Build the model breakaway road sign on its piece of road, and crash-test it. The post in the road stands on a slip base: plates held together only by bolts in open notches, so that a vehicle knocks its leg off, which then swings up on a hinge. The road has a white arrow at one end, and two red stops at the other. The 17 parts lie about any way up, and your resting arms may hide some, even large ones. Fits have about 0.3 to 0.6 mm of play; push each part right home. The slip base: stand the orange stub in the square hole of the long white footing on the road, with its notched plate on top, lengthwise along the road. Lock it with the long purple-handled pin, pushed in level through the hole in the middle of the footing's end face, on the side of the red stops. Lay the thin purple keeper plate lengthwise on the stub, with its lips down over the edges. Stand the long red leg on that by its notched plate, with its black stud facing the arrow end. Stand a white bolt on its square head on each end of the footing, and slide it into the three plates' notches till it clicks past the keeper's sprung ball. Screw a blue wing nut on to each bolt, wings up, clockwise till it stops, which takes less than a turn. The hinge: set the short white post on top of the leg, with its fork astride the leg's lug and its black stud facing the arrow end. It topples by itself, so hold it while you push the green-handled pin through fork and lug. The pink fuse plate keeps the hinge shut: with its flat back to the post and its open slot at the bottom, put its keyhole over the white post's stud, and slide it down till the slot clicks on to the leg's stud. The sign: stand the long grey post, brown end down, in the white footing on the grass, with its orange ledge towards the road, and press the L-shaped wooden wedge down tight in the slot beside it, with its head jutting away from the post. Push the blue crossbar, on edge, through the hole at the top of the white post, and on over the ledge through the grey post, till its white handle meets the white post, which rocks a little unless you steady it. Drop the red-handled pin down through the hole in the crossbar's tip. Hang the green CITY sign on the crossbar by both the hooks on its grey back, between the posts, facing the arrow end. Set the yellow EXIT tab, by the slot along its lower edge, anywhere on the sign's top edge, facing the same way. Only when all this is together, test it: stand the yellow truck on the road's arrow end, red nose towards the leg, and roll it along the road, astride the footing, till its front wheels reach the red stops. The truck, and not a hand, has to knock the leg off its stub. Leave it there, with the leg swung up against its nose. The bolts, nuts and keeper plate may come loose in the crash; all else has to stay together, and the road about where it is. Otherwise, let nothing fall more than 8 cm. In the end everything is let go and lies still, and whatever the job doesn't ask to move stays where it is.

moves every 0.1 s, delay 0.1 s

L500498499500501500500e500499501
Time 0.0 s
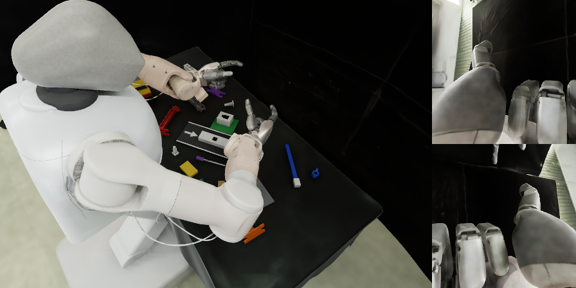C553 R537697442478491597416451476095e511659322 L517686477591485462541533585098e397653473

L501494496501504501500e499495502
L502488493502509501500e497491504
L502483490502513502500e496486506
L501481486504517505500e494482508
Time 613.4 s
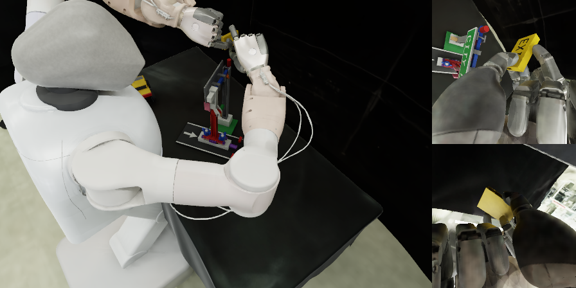C553 R513633450474529592496595469040e518634325 L507631448567553552570478433011e386586468

L500500500500500500492
L500500500500500500492
hold
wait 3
R500500500500500500523
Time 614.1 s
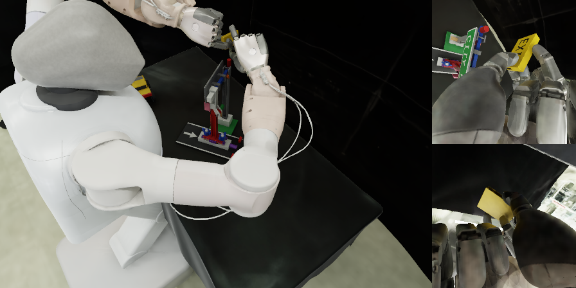C553 R513633450474529592496595469040e518634325 L507631448567553552570478433011e386586467

R500500500500500500523
R500500500500500500514
hold
hold
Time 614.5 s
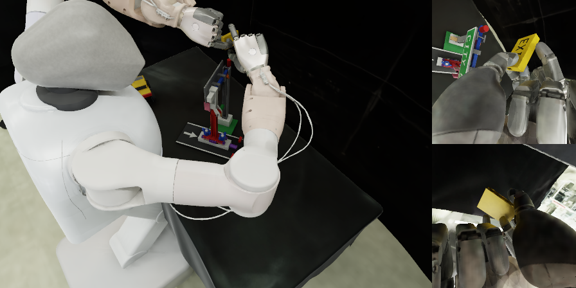C553 R513633450474529592496595469056e518634324 L507631448567553552570478432011e386586467

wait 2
R500499498
R501499496
R502498494
R502498493
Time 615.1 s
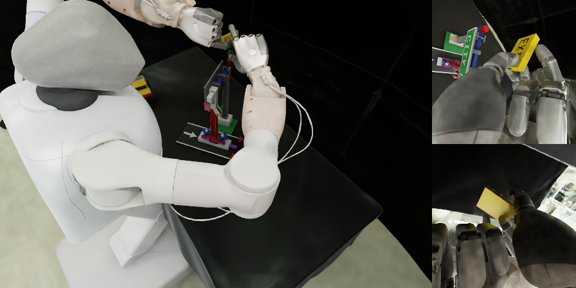C553 R513633449474529592496595469056e518634323 L507631448567553552570478432011e386586467

R502498493e499509493
R502498495e499510495
R502500496
R501498496
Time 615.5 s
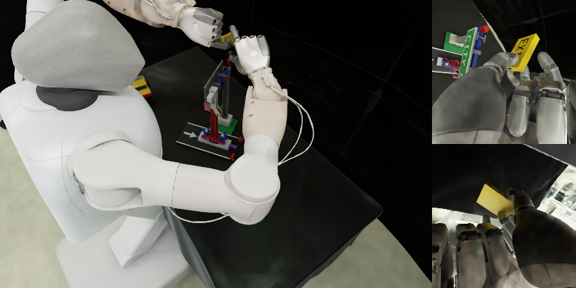C553 R513633447474529592496595469056e518636321 L507631448567553552570478432011e386586467

R501498495
R502498495
R502499496
R501499497e499507497
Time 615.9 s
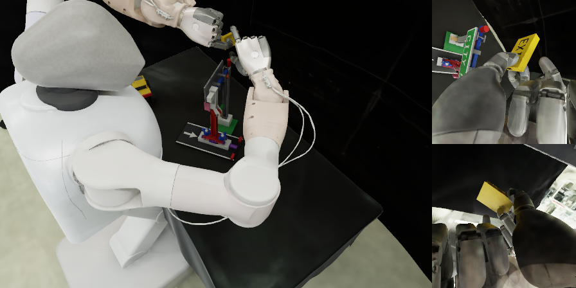C553 R514632445474529592496595469056e518636319 L507631448567553552570478432011e386586467

R501498497e499508497
R501500496
R501499496
R501499496
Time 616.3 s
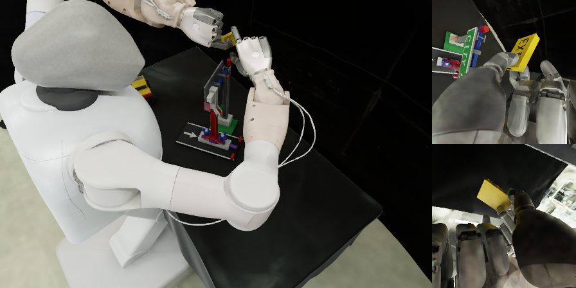C553 R514632444474529592496595469056e517638318 L507631448567553552570478432011e386586467

R501499497
R501499497
R501498496
R501498496
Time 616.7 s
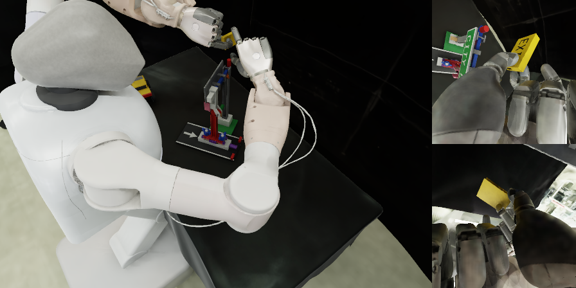C553 R514631442474529592496595469056e517638317 L507631448567553552570478432011e386586467

R501499498
Re499506499
Re499506500
hold
